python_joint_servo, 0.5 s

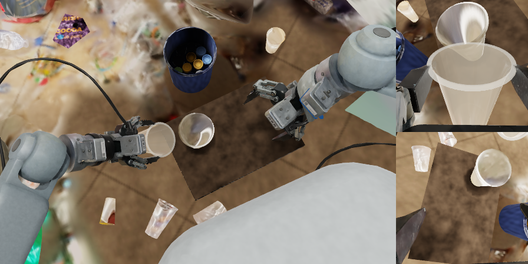R joints -87 10 35 132 7 -11 -58, 274 -183 373, 11 48 -87, 92 29 27, 101. L joints 39 -38 20 -105 -5 2 56, 347 32 287, -2 -74 -67, -93 27 -26, 74. Camera 104 38 1207, 23 -10 -97, -41 -91 0
right.servo_j([-1.524, 0.178, 0.615, 2.302, 0.115, -0.186, -1.013])
right.gripper.move(0.101)
left.servo_j([0.673, -0.655, 0.343, -1.825, -0.091, 0.030, 0.978])
left.gripper.move(0.074)

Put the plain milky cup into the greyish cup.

left.servo_j([0.786, -0.773, 0.243, -1.734, -0.478, -0.036, 0.938])
left.gripper.move(0.072)
